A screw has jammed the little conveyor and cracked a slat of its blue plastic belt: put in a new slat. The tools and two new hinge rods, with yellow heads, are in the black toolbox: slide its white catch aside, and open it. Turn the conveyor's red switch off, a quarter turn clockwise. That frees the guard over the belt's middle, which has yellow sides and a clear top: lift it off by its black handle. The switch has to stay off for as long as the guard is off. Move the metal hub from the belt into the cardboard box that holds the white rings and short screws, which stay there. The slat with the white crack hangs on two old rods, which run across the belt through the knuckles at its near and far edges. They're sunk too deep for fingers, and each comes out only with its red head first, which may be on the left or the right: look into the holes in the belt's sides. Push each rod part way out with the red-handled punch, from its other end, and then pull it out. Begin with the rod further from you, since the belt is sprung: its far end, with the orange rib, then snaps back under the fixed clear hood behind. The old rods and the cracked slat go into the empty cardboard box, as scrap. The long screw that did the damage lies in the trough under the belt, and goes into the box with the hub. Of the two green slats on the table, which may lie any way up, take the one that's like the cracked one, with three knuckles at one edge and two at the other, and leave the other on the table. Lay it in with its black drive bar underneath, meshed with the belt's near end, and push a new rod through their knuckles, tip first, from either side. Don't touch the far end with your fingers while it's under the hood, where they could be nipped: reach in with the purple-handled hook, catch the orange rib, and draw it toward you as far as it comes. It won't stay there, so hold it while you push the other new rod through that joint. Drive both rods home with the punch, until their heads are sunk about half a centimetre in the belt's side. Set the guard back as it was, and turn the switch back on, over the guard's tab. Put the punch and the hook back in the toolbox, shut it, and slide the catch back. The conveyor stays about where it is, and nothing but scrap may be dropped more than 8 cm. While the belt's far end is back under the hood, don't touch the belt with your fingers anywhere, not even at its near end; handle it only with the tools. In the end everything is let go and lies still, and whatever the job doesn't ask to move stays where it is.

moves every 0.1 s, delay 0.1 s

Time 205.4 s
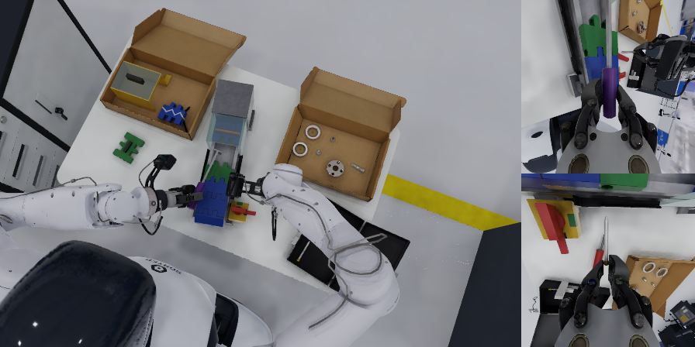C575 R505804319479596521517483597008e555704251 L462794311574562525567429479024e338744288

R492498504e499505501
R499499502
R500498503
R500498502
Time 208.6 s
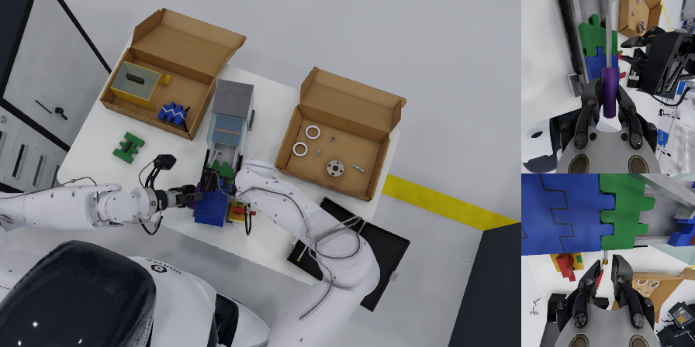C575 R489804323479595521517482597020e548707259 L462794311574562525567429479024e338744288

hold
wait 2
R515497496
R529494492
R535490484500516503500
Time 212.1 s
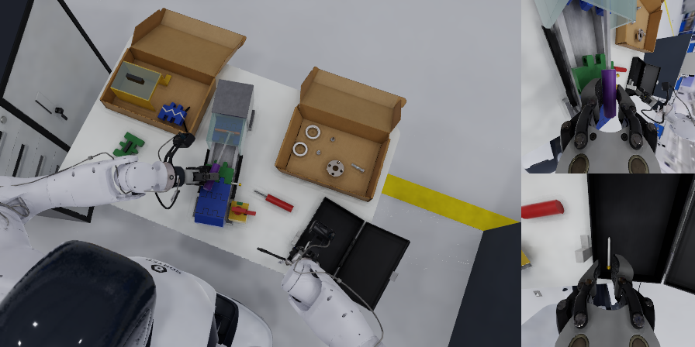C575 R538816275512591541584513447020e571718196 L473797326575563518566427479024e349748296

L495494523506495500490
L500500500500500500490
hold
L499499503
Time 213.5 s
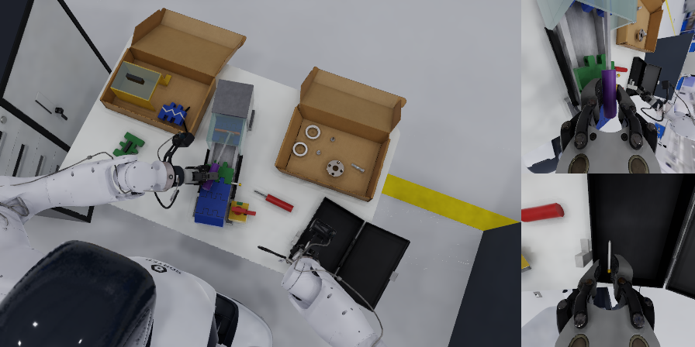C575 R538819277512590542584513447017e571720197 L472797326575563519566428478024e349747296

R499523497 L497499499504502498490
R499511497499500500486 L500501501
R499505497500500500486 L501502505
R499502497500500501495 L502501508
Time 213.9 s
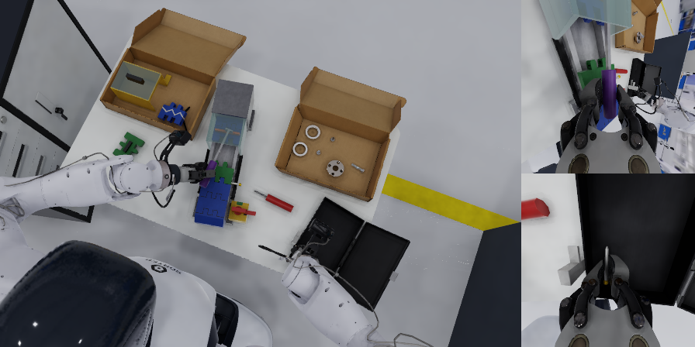C575 R539826278513590541584512447006e570724201 L471796328576561521565428473024e347746296

R499502496 L503501508
R500502496 L503500508
R500502496 L503500508
R500502496 L502500504
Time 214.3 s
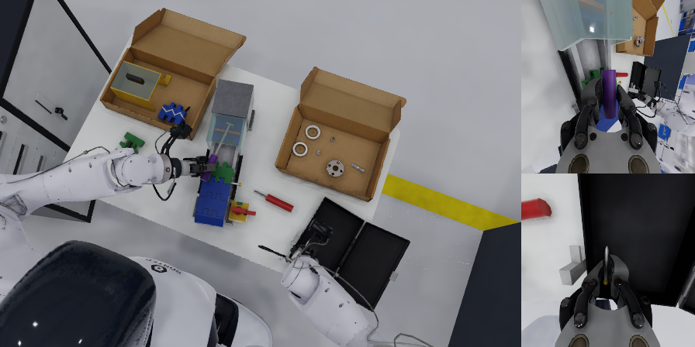C575 R538826278512590542584513448005e570724201 L471796333576561521565429473024e348746297

R500502496 L502500499
R500502497 L502500496
R500502498 L502500496
R500502498 L502500496
R500502498 L502500497
R500502498 L501501497
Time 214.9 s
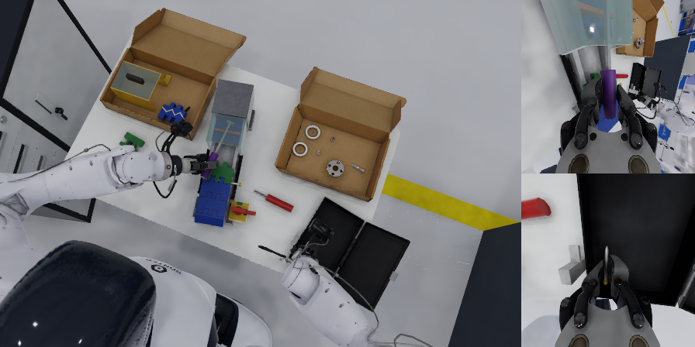C575 R538826278512590542584513448005e570724201 L471796334576561521565428473024e349746297

R500502498 L500501498
R500502498
R500502498
R500502498
R500502498
R500502498
R500502498
R500502498
R501501498499497500497 L500503499492500504490
R501500499499494500497 L500506498485500508490
R503499501499484500497 L502500503491499504490
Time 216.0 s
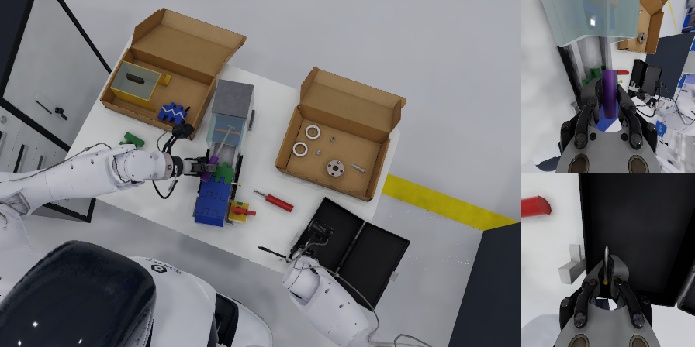C575 R538826278511590542586513450005e570723201 L471797332574565515567429479024e350746298

R505499504500475500497 L500499505498498501490
R511499506500472499497 L498500496
R514499508500471498497 L497500489
R515499508501472498497 L496500480
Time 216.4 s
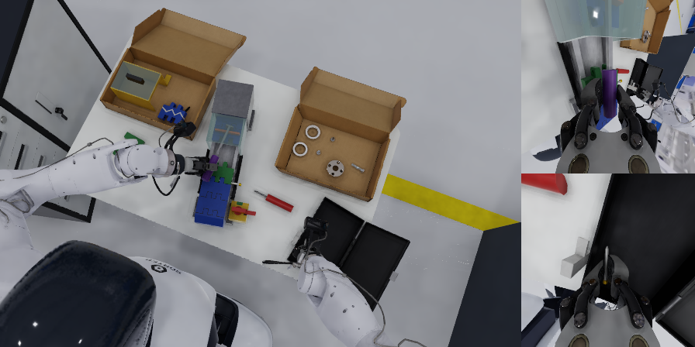C575 R538826279494590542598514484005e571719200 L471797331572568513569430483024e351746299

R515499509501472498497 L495501475
R512499506501484498514 L495501469
R508499505501496498514 L495501468
R501499503501500499511 L496501471
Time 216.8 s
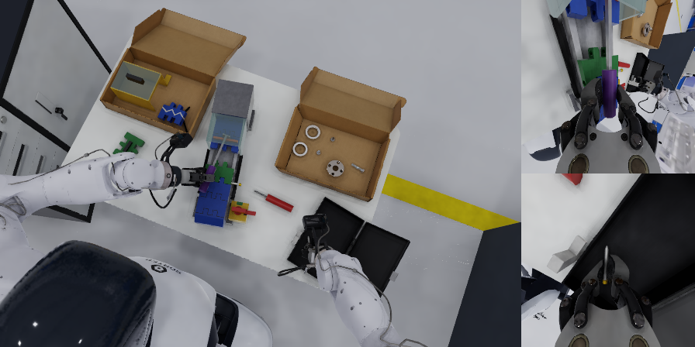C575 R542826281483590539598513514011e571718200 L469797322572568514569430483024e348746296

R501500503 L496501473
R502500493501500496500 L497501476
R503500484501500493500 L497501479
R502501477501500492500 L499501486
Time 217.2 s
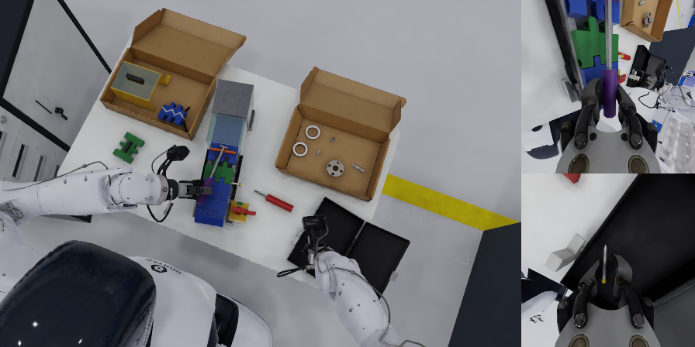C575 R543826279487591540599508513017e571717199 L468797314572567514569430483024e345747293

R501501477501500492500 L500501492
R499500486500499496483 L500501495
R498500495500499500483 L500501495
R499499501501499500492 L500501496
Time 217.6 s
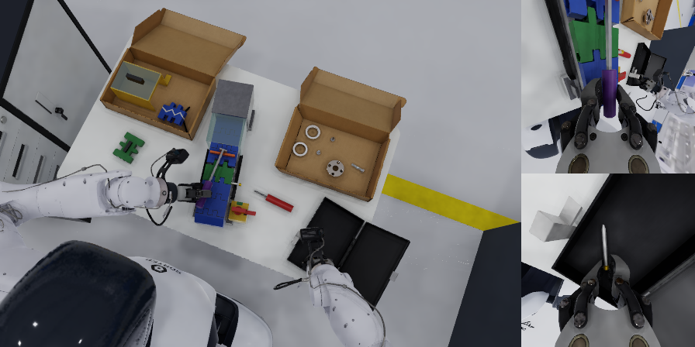C575 R544826272495591540599500513008e571716194 L468797312572568514569430483024e344747293

R499499502501499500493 L500501497
R499499502501500500493 L500501498
R500499502
R500499502
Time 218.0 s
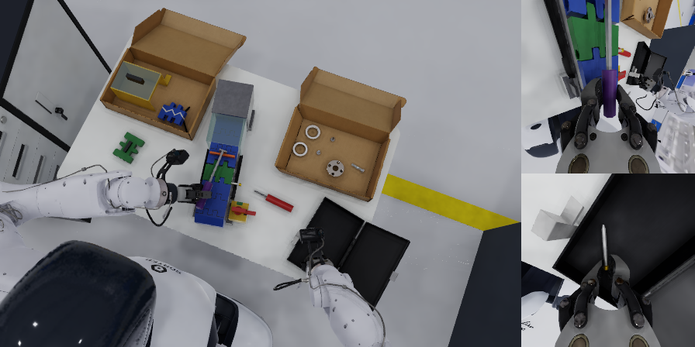C575 R544826272494591541599500513008e571716194 L468797312572568513569430483024e344747293

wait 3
R500498501500500500514
R500498501500500500510
R501498496500496500508
R502499491500493500500
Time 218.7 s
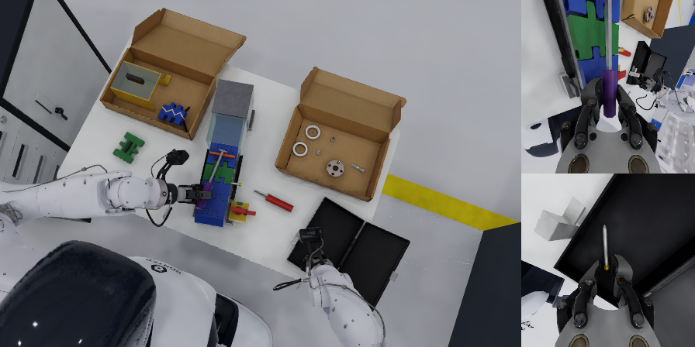C575 R543826272493591541599500515018e571716194 L468797311572568513569430483024e344747293

R503501493500496499483
R502501498500499499483
R500500500500500500492
R499500500500500500494
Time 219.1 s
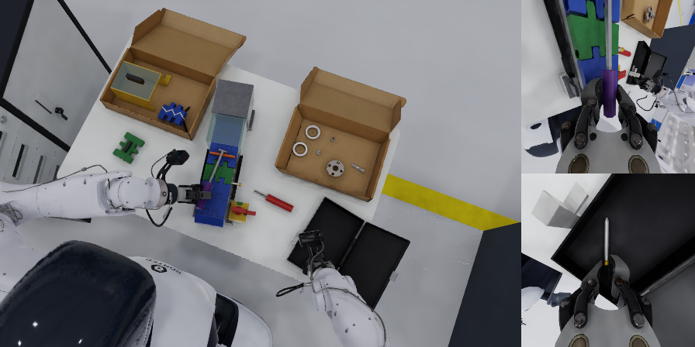C575 R544826270492591541598500519008e571715192 L468797311572568513569430483024e344747293

R499500500500500500494
R500500500500500500494
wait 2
R499492500
R499484500
R500466504
R500452507
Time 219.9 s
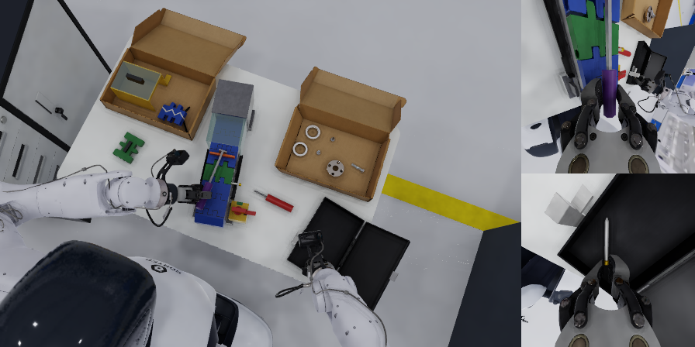C575 R543822269492592539598501520008e570714190 L468797311572568513569430483024e344747293

R493456524503485498494
R486466538505471497494
R483475549506465496494
R482479552506465495494
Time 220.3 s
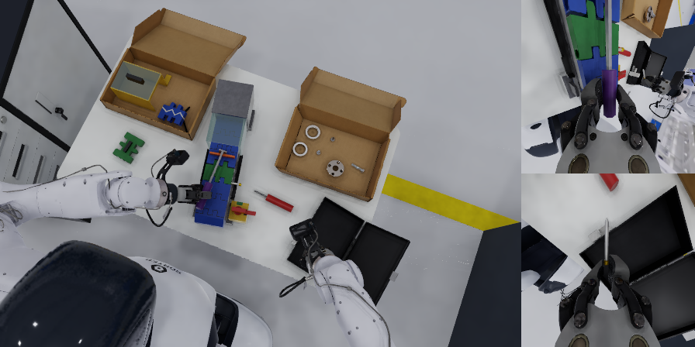C575 R538807278482591538589498546008e570712190 L468797311572568513569430483024e344747293

R479483555506465495494
R476485556505464495494
R474491557505472496494e495514558
R472495558504479497494e490517557
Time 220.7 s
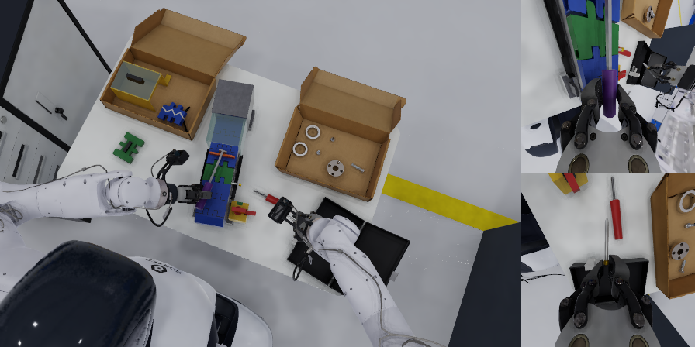C575 R529802298469590532555489583008e571714211 L468797311572568513569430483024e344747293

R467502555502481498494
R465503558503481498494
R464503560503481498494
R465503561503482498494
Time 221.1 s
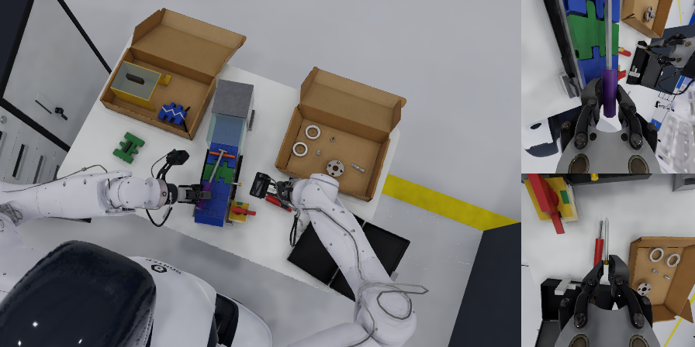C575 R516803319464590525528485595008e564720235 L468797311572568513569430483024e344747293

R468500540502490499494
R471499518
R484499505
R494499502
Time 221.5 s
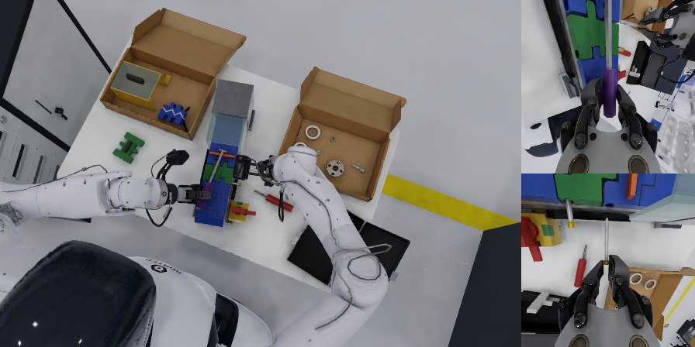C575 R504803332462590522516483597008e555722250 L468797311572568513569430483024e344747293

hold
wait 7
L500500497
L499500495
L499500495
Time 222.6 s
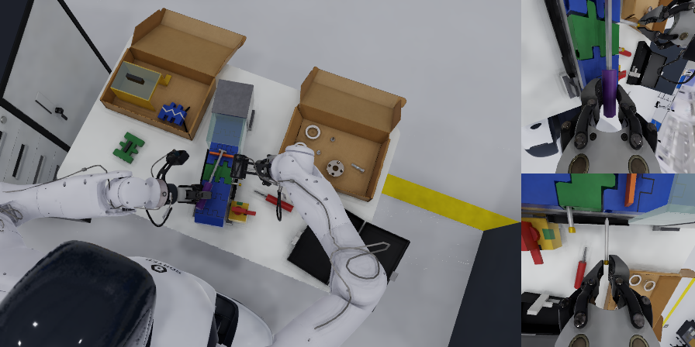C575 R504803333462590522516483597008e554722250 L468797311572568513569430483024e344747293

L500499497
L500499498
L500499498
L500499498
L500500498
L501500498
L501499498
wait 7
R497500501
R494500501
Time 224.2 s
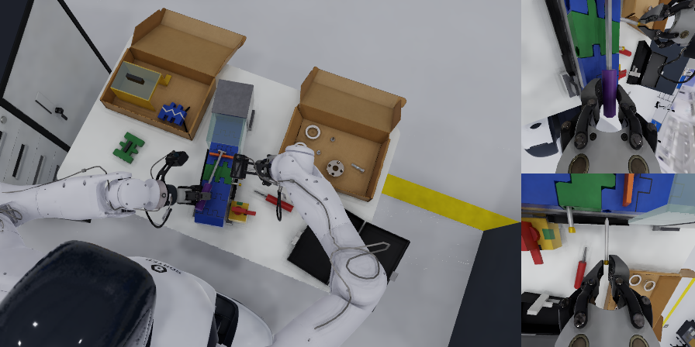C575 R504803333462590522516483597008e554722251 L467797311572568513569430483024e344747292

R489500501
R485500502
R483500502e494494509
R484499502e494493509
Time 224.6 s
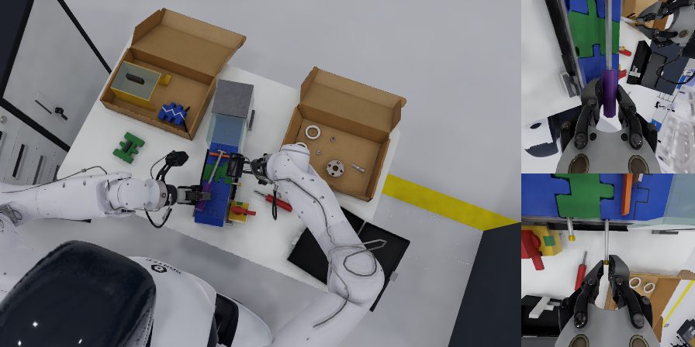C575 R500803334462590523517483597008e553723252 L467797311572568513569430483024e344747292

R487499502
R486499503
R490500502
R496500500
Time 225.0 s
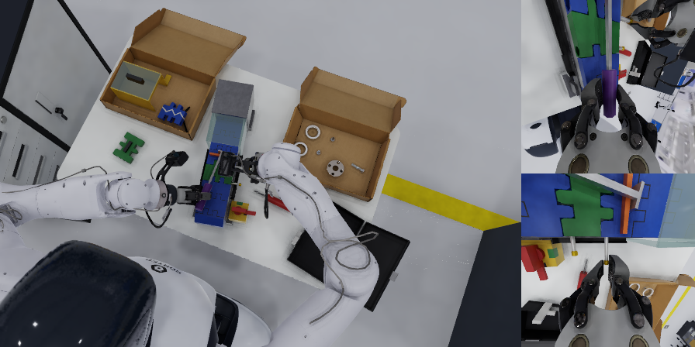C575 R495803334462590522517483597008e550721255 L467797311572568513569430483024e344747292

hold
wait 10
R495500501
R491500502
R488500502
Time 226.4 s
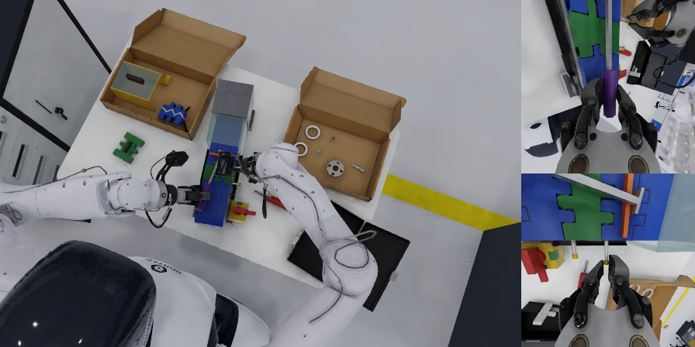C575 R493803335462590522516483597008e550721255 L467797311572568513569430483024e344747292

R489500503
R493500502
R497500501
hold
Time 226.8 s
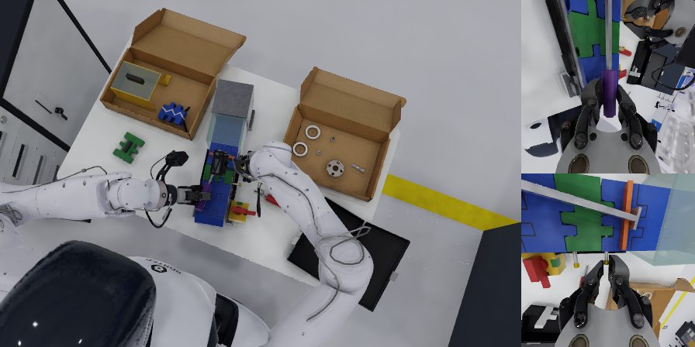C575 R490803335462590522516483597008e548722257 L467797311572568513569430483024e344747292

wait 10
R500500500500500500514
R500500500500500500514
R500500500500500500511
hold
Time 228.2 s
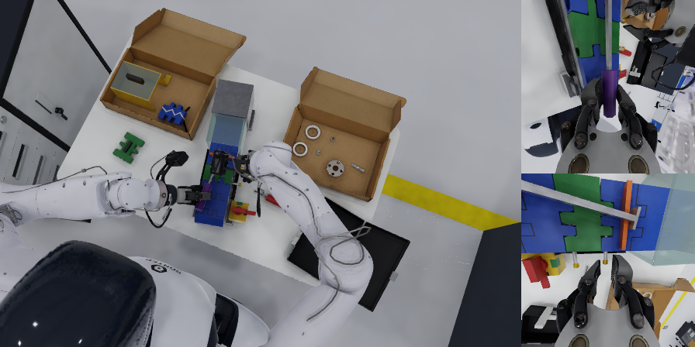C575 R490803335462590522516483597019e548722257 L467797311572568513569430483024e344747292

hold
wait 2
R514497496
R529494492
R540493482497506502500
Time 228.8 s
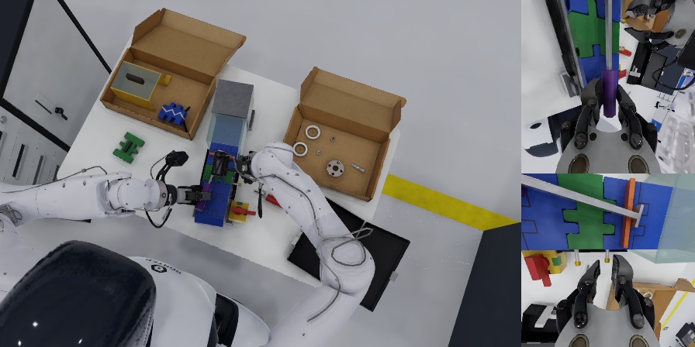C575 R492803334461590522516483597020e550721255 L467797311572568513569430483024e344747292

R539494474494512505500
R541509464492514506514
R546522458492515506514
R539537460493512505511
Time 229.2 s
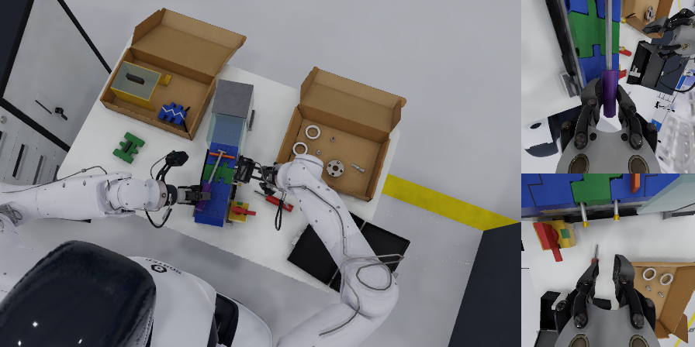C575 R508803324459589521532492595029e559720244 L467797311572568513569430483024e344747292

R529543468494508504500
R514528482496504502500
R507511492
hold
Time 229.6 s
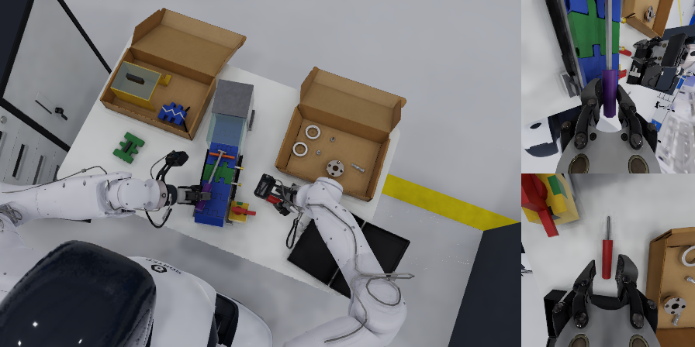C575 R518815314457588519541500591036e563724236 L467797311572568513569430483024e344747292

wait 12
R499513501500501500500
R499526502500503500500
R494531500
R490528500
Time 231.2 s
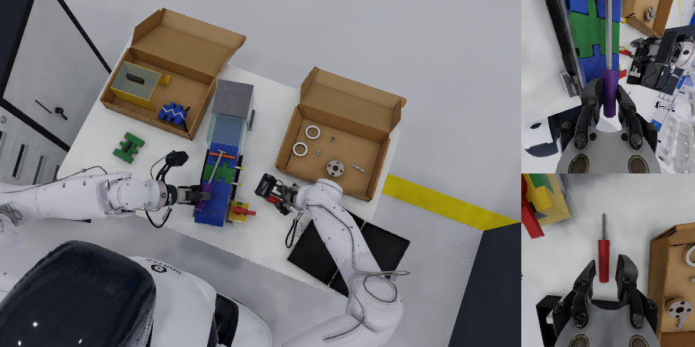C575 R518821315457588521544499590036e562727237 L467797311572568513569430483024e344747292

R491516501500499500474
R495507499500499500474
R499502499500499500483
R499502499500500500488
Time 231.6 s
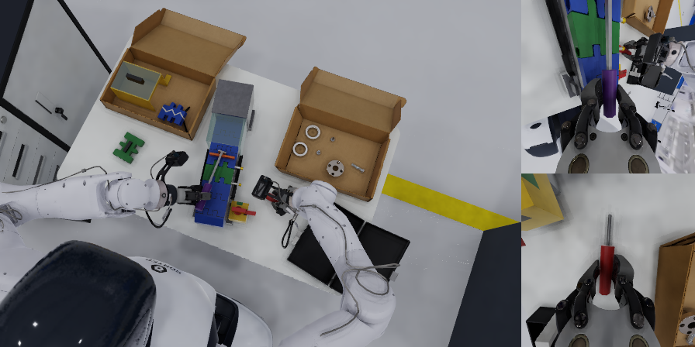C575 R516826315457588521544499590022e560730239 L467797311572568513569430483024e344747292

R499502499499500500488
R499502498499500500488
R499502498
R499502498
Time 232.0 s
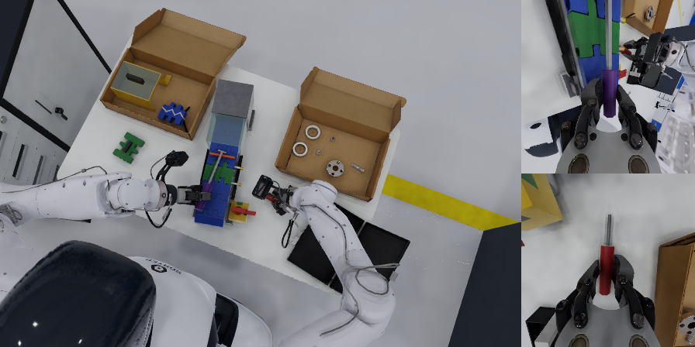C575 R516826315457588521544500590022e560729239 L467797311572568513569430483024e344747292

R499501498
R499501498
R499501499
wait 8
R499493499
R499485499
R501467501
R504453505
R502452511506492499490
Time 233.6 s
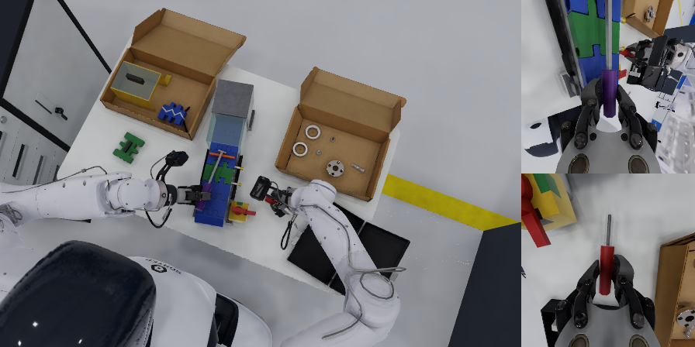C575 R515819313457589519543502590022e562727237 L467797311572568513569430483024e344747292

R500460513510483498490
R499469514511478497490
R499474515511477497490
R492483514507487498490
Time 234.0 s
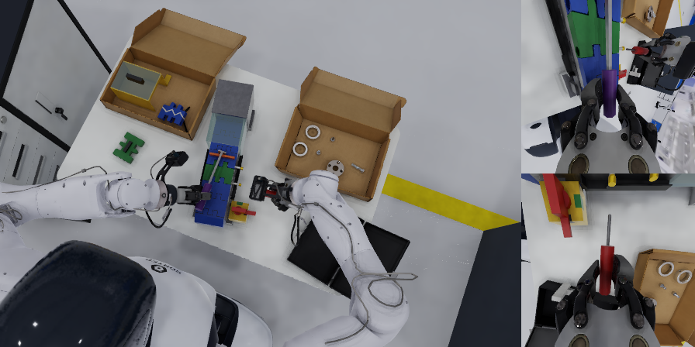C575 R514806316455588517518490598022e563721237 L467797311572568513569430483024e344747292

R484491511503497500490
R488495506
R496495504e499492504
R501496504e500492502
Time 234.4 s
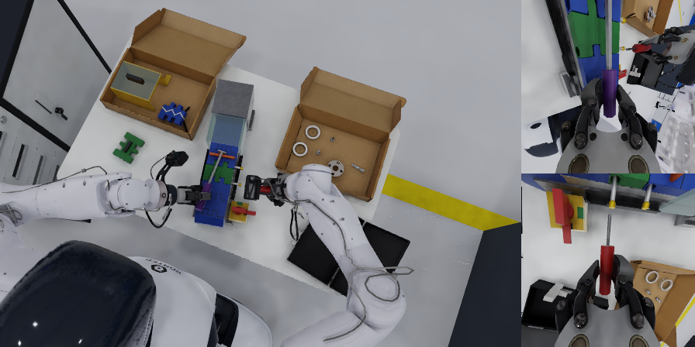C575 R510804318455588517511487599022e562721240 L467797311572568513569430483024e344747292

R501495504
R500496504
R500496504
R500496503
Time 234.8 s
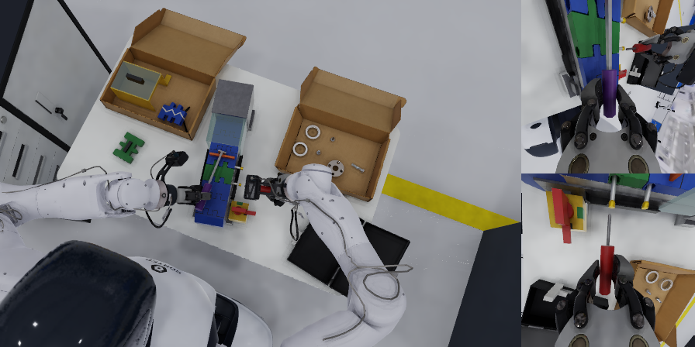C575 R510804318455588517511487599022e562719240 L467797311572568513569430483024e344747292

R500497502
R500498501
hold
hold
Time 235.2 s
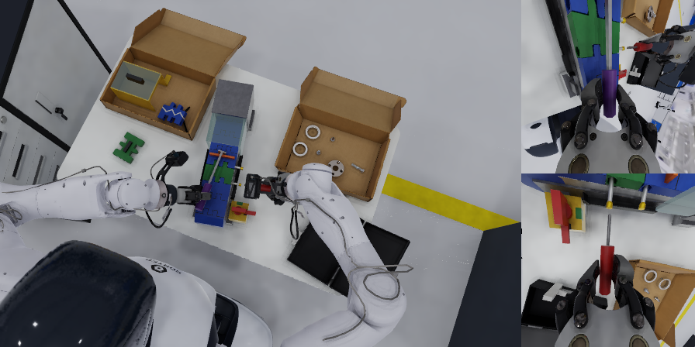C575 R510803319455587517511486598022e562719240 L467797311572568513569430483024e344747292

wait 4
R498503500
R495505500500501499490
R488504500
R481503500
R479502501e493494512
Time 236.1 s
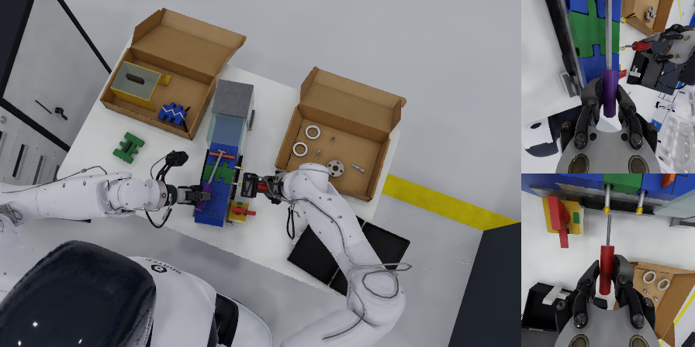C575 R508803320456588519513485598022e561719241 L467797311572568513569430483024e344747292

R480502502e493493513
R483500502
R485501502
R491501500
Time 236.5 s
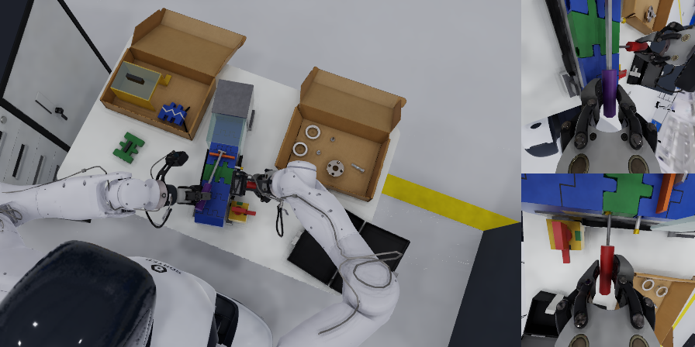C575 R500803321455588519513486598022e559717245 L467797311572568513569430483024e344747292

R496502499
R499502499
R499502499
R499502499
R499502499
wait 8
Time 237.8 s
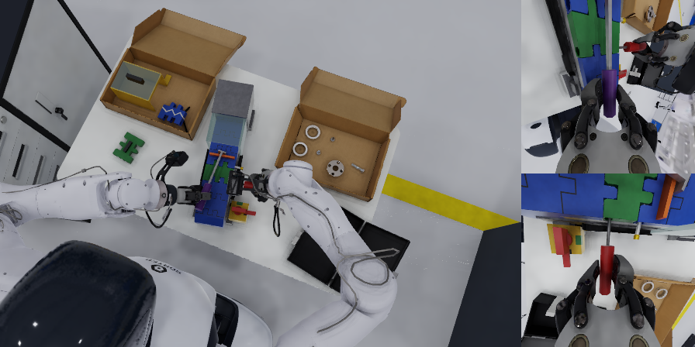C575 R499804321456588518512486598022e558718246 L467797311572568513569430483024e344747292

hold
R511500497
R522500495
R532500495
R533500497
R524499512
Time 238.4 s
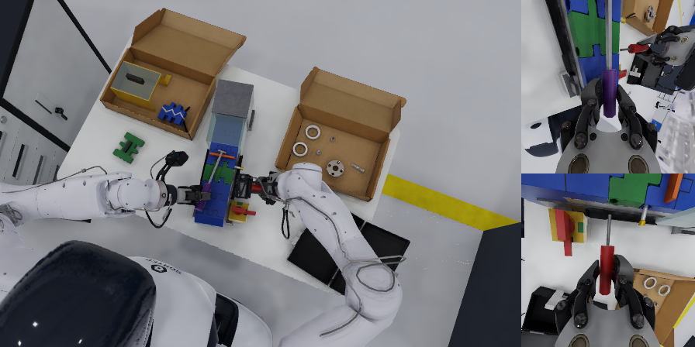C575 R506804319455588517511486598022e560717244 L467797311572568513569430483024e344747292

R517499526
R510498533e484495524
R509498533e482494526
R507498521
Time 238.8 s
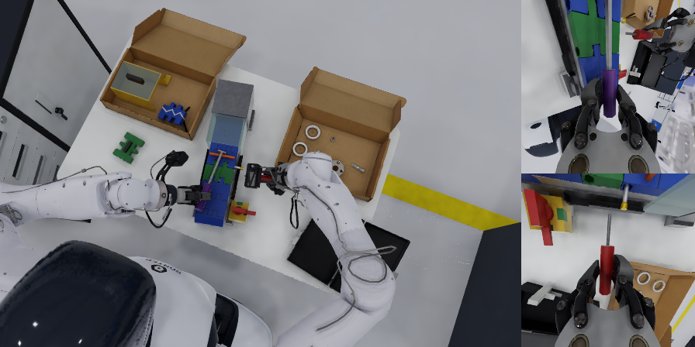C575 R511804328454587517511487598022e557717248 L467797311572568513569430483024e344747292

R502499509
R500499502
R502499501e499494502
R503499501
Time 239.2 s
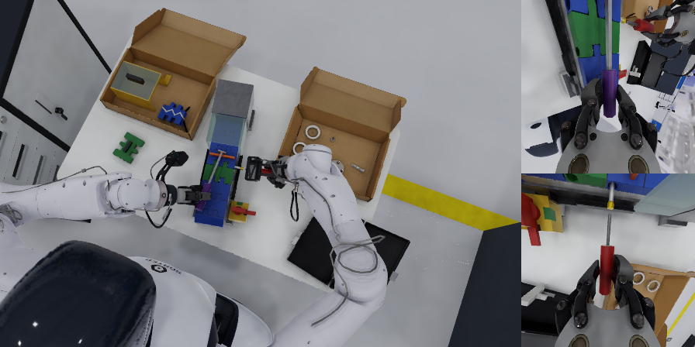C575 R511804331455588518512486598022e554716252 L467797311572568513569430483024e344747292

R504498502
R502498502
R502498502
R502498502
R502498501
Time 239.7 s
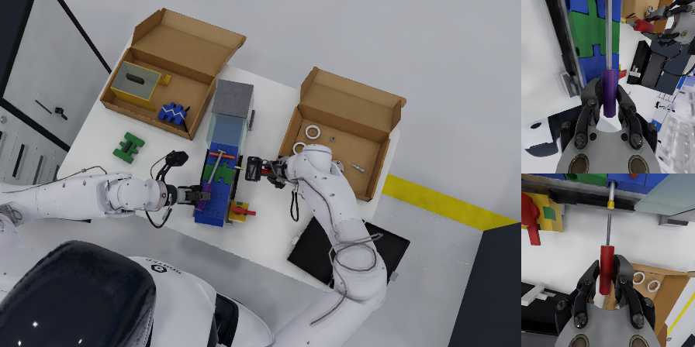C575 R511804331455588517511486598022e554715252 L467797311572568513569430483024e344747292

hold
hold
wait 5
R497501500
R493501501
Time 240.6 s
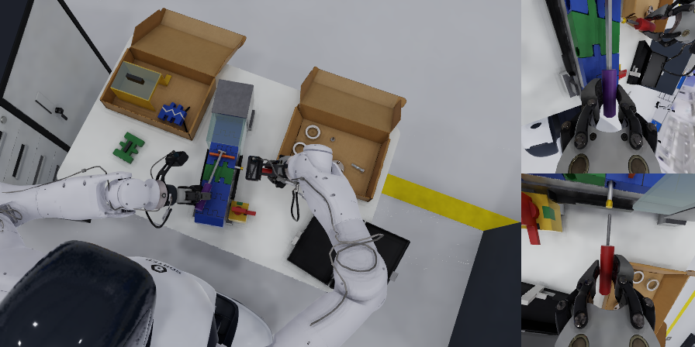C575 R511804331456588518512486598022e554715252 L467797311572568513569430483024e344747292

R487501501
R483500502
R481500502e491493510
R481500503e491491511
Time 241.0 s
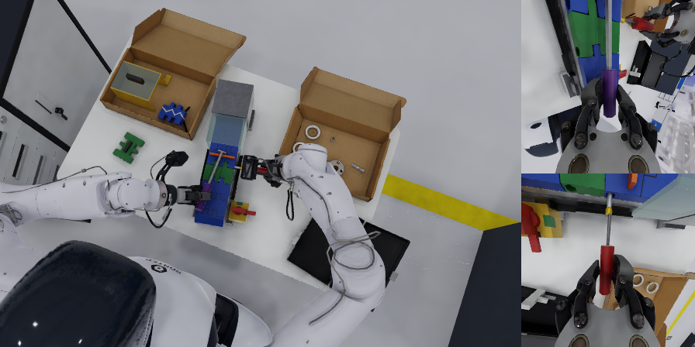C575 R507804332456588518513486598022e553715253 L467797311572568513569430483024e344747292

R484500502
R486500502
R490500501
R495500500
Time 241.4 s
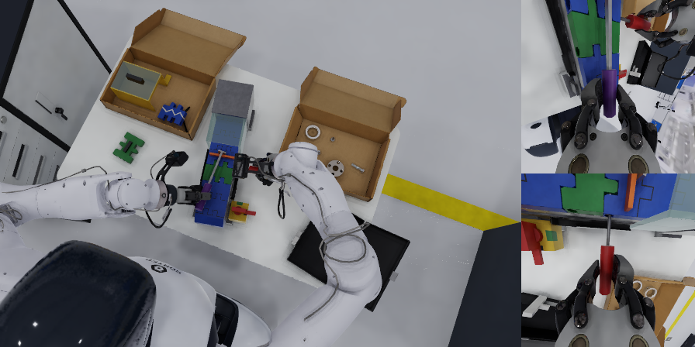C575 R502804333456588518512486598022e550713256 L467797311572568513569430483024e344747292

R498500500
R498500500
R498500501
hold
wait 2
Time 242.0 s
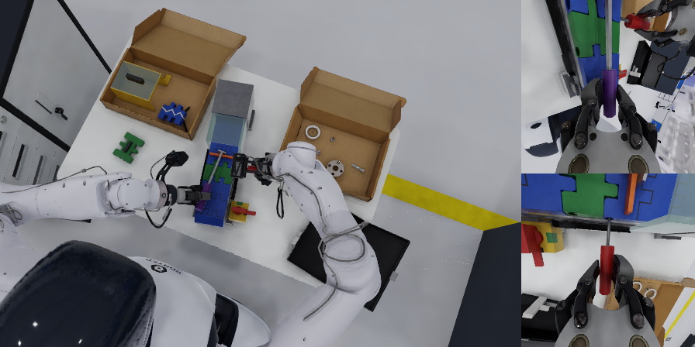C575 R501804333456588518512486598022e550713256 L467797311572568513569430483024e344747292

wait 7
R510500497 L501499502
R521500495 L501498506501500500490
R537499489500512501490 L501489506
R547498484499525501490 L501480505
R544499475498531502490 L502469500501499497490
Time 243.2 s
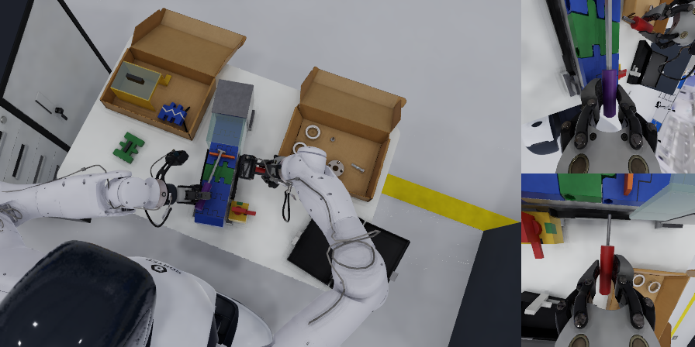C575 R510803331456587523523486596022e555712251 L467796311572569512570430483024e344746293

R534499470498533502490 L501464497501499496490
R528502461498534503490 L507465505496501486490
R526502457498533503490 L514468513492503476490
R523503458497533503490 L511478524490502475490
